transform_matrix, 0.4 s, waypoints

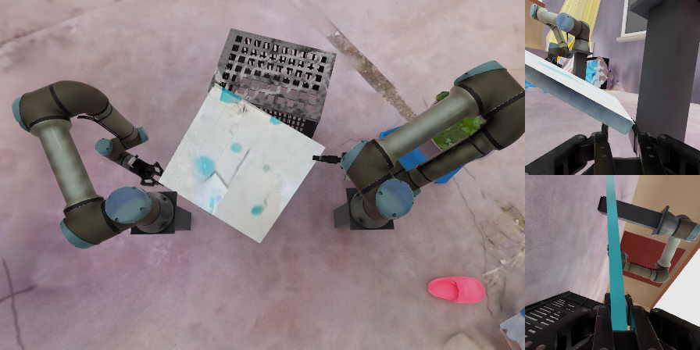R 249 -245 259, 15 98 -10, -29 14 95, 20. L 186 476 132, -51 -86 0, -85 51 10, 29. Camera -140 -5 1465, 25 0 -97, -2 -100 0
right matrix: -0.946 -0.289 0.148 0.249 0.111 0.142 0.984 -0.245 -0.305 0.947 -0.102 0.259; gripper: 0.020
left matrix: 0.085 -0.855 -0.512 0.186 -0.049 0.510 -0.859 0.476 0.995 0.098 0.002 0.132; gripper: 0.029

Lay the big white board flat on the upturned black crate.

right matrix: -0.945 -0.289 0.151 0.248 0.114 0.139 0.984 -0.247 -0.305 0.947 -0.098 0.255; gripper: 0.000
left matrix: 0.094 -0.854 -0.512 0.185 -0.044 0.510 -0.859 0.479 0.995 0.104 0.011 0.121
